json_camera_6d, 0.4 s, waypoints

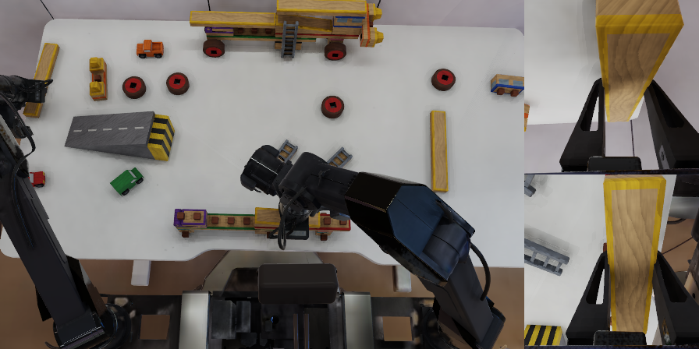R 56 86 888, -2 32 95, -2 95 -32, 31. L -522 -198 1052, 4 -19 98, -99 -10 3, 31. Camera 954, 0 -32 -95
{"right": {"position": [0.056, 0.086, 0.888], "rotation": [1.000, 0.026, 0.016, -0.019, 0.948, -0.318], "gripper": 0.031}, "left": {"position": [-0.522, -0.198, 1.052], "rotation": [-0.090, 0.976, 0.197, -0.995, -0.097, 0.026], "gripper": 0.031}}

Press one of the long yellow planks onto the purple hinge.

{"right": {"position": [0.058, 0.087, 0.890], "rotation": [1.000, 0.015, 0.008, -0.011, 0.946, -0.324], "gripper": 0.000}, "left": {"position": [-0.522, -0.198, 1.052], "rotation": [-0.091, 0.975, 0.201, -0.995, -0.097, 0.023], "gripper": 0.000}}
